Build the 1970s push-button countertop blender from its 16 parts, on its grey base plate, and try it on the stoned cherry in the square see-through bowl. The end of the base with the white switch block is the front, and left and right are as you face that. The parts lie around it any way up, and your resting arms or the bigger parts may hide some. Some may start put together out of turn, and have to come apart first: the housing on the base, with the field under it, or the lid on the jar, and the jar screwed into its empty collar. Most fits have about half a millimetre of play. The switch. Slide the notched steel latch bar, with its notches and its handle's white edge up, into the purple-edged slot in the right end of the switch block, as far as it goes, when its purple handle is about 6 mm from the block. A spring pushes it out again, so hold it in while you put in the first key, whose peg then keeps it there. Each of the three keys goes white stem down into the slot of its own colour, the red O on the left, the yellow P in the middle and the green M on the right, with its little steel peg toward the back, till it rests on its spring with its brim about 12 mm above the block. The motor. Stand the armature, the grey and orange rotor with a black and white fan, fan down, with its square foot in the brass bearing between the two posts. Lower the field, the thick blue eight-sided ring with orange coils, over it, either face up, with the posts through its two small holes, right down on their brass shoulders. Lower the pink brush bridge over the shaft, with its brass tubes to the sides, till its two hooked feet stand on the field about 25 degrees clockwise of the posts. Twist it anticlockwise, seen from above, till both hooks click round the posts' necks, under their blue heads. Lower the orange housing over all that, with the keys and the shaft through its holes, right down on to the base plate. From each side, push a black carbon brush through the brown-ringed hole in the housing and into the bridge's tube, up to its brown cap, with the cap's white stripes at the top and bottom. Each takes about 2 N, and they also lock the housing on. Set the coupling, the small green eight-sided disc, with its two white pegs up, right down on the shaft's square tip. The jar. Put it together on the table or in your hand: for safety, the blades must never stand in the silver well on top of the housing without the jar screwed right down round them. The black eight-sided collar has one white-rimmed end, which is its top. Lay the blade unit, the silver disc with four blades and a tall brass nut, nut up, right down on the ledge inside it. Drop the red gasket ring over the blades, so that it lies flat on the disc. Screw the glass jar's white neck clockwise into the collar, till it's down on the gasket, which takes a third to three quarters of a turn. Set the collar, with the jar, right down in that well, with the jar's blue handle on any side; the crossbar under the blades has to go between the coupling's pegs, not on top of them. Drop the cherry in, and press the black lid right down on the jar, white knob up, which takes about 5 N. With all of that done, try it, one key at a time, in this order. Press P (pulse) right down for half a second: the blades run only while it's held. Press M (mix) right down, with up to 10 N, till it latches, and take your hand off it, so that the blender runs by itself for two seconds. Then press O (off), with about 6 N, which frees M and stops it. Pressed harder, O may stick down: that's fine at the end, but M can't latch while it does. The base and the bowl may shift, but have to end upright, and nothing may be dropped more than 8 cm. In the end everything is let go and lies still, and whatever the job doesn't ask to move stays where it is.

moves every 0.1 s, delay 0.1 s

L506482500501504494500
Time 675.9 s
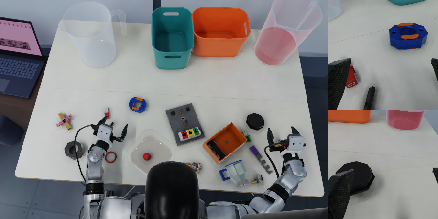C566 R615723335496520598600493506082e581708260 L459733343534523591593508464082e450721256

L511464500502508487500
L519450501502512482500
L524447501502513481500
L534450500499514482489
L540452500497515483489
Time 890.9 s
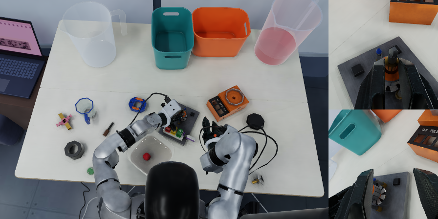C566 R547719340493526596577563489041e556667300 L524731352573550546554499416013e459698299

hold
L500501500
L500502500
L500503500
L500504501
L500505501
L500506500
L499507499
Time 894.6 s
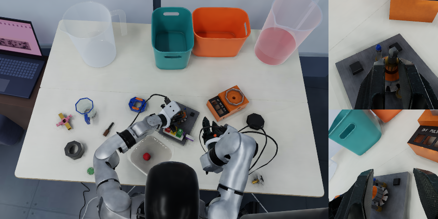C566 R547719340493526596577563489041e556667300 L524733352573550547554499416013e460699299

L500501500
L500502500
L500503500
L500503500
L499504500
L500504500
L500503500
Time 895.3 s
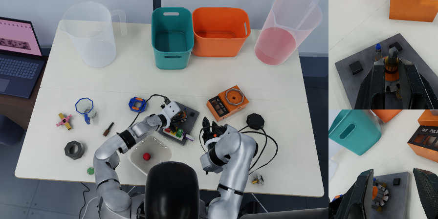C566 R547719340493526596577563489041e556667300 L524733352573549547554499416013e460699299

L499503500
L499503500
L500503500
L499503500
L499503500
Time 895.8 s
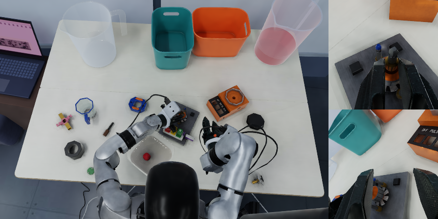C566 R547719340493526596577563489041e556667300 L524733352574549547554499416013e460699299

L500503499
L500503499
L500503500
L500503500
L500503500
L500503499
L500502499
L500502499
L500503499
L500502499
L500500500
L500500500500500500514
L500500500500500500510
L500500500500500500507
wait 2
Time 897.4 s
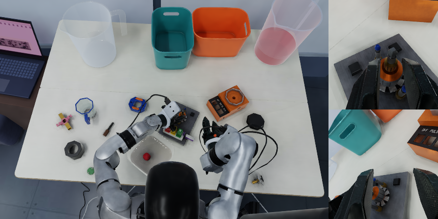C566 R547719340493526596577563489041e556667300 L525733352574549546553499416022e459699299

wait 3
L494491496
L487482491
L481477492497496500500
L484471496497494499500
L483477504494489501509
L480481513493484502509
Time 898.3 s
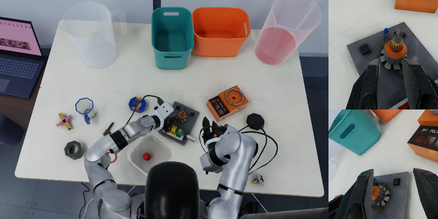C566 R547719340493526596577563489041e556667300 L516730349568556548559498419023e453696297

L474485520493482502522
L467487523493481502517
L474488519496486501509
L473489517498487500522
L469490517499487499521
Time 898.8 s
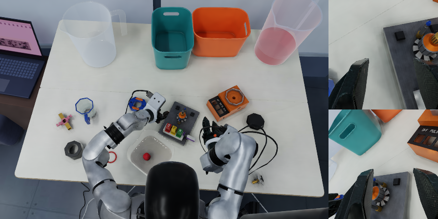C566 R547719340493526596577563489041e556667300 L504729355551567555576495436050e452692298

L462490519498485500512
L475490514499490499500
L475494510499491500516
L472496509500490500515
L468498509499489501509
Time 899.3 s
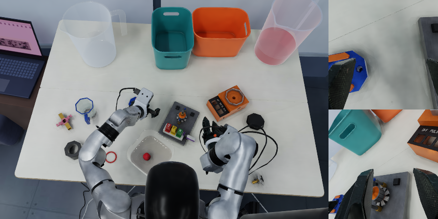C566 R547719340493526596577563489041e556667300 L489731360537572558587495450080e450691298

L475498508499491500500
L481499507500492500500
L484500506500492500500
L487501505501493501500
L489499506501494500500
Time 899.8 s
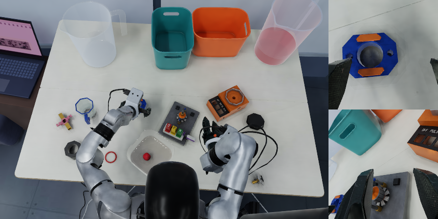C566 R547719340493526596577563489041e556667300 L481734360528576559592497460081e448691297

L492498506501496500500
L493497506501496500500
L495497505501497500500
L495497505502497500500
L495498505501496500500e502504500
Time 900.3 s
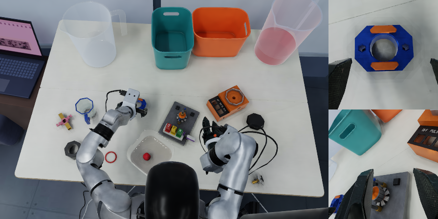C566 R547719340493526596577563489041e556667300 L477737361523578558594498465081e448691296

L498496505502497499500
L498493507503498499500
L498490508504499499500
L500490507503499499500
L501490506503499498500
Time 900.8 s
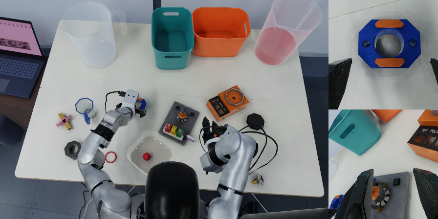C566 R547719340493526596577563489041e556667300 L475739360520579558595499467081e449693296

L501490506503499498500
L502491506503500498500
L501493504
L500496503
L500498501
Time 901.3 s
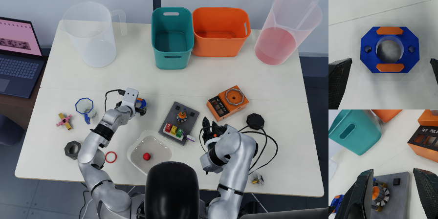C566 R547719340493526596577563489041e556667300 L476737362521577560595499468081e449692297

hold
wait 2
L501508504
L502514508
L500516509
L500516506
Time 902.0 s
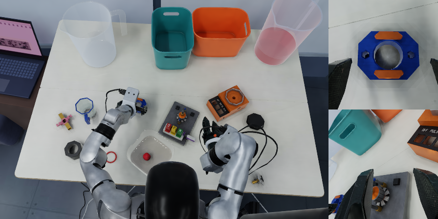C566 R547719340493526596577563489041e556667300 L477739364522577560595497468081e451693298

L499514505
L500512505
L499508503
L500508502
L501509502
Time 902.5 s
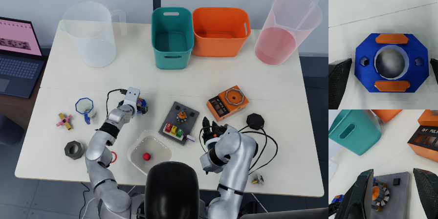C566 R547719340493526596577563489041e556667300 L477743366522577560595497469081e454694299

L501509502
L500508502
L500508502
L500506501
L499504500
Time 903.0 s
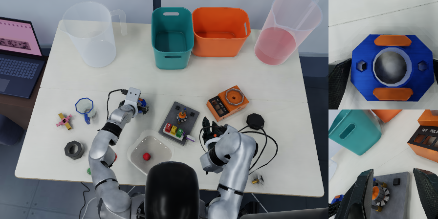C566 R547719340493526596577563489041e556667300 L477745367522577560595497469081e456695300

L500503499500500502474
L500503499500500502474
L501503499500501502485
L502503499499501501484
L502503499499501501484
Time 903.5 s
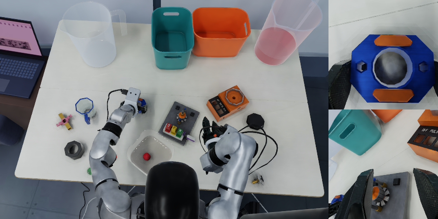C566 R547719340493526596577563489041e556667300 L477745368521576561595498469072e457695300

L500503499
L500503498
L500502498
L500502498
L501502498
L501502498
L500502498
L500502499
L500502499
L499502499
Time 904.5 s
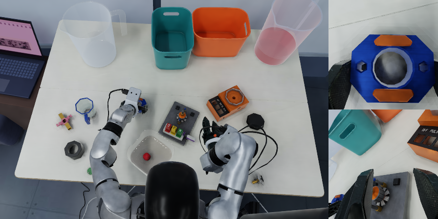C566 R547719340493526596577563489041e556667300 L477745368521576561595499469072e457695300

L499502499
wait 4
R509496501500505502500 L500489499
R519493502501510504500 L500477499
R523493501500512505500 L508466496501504500490
R523496499499512505500 L516454499504507498490
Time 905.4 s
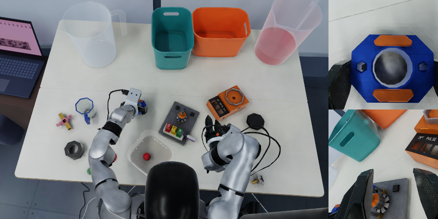C566 R550717341498524597575565485041e558666299 L477744365520580557595500467072e456694300

R520497499499511505500 L521450501506510498490
R521498498499512505500 L526453497505512497490
R520498498499512506500 L527456493505512498490
R519497498499512506500 L529456492505513498490
R512499498499508505500 L522465497505509497490
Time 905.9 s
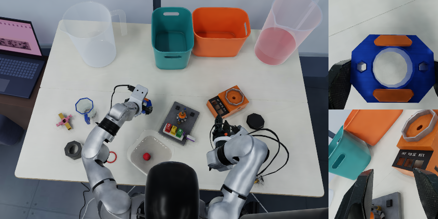C566 R559715341512524596566570474041e562663296 L485731360528580553588501452072e453688300

R513499498499509505500e511500494 L522467495504509497490
R515499497499511507500e513501493 L526466491503511497490
R518497497499513508500 L532461488504513496490
R510499497499508505500 L523469493504509496490
R510499496499509506505 L524473491503509496490
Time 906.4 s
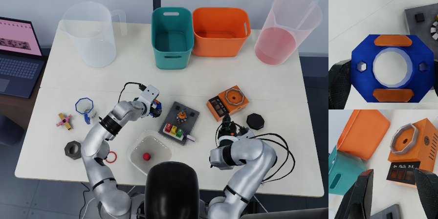C566 R566713340524526594555576465041e567662293 L495722354537580546578500438072e453683301

R511499496499511507505 L528472488503511496490
R514498495500513509500 L536470484503514495490
R510499497500509507500e509502494 L527475490503510495490
R509499496500509507500 L527479488503509495490
R509498496500510507500 L531480485502511495490
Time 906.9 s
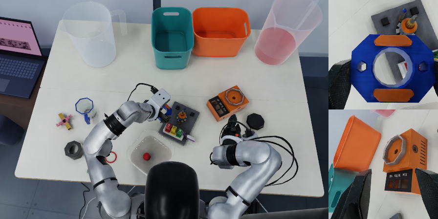C566 R571712338535528589542581458046e569661290 L505717347544581538567498426072e456681302

R510498495499512509500 L539478480502514494490
R508498497500509506500 L527480489503509495490
R507499496500509507505 L527486487503509495490
R507499495500510508505 L531489485503511495490
R509498494500512510500 L538490479502515494490
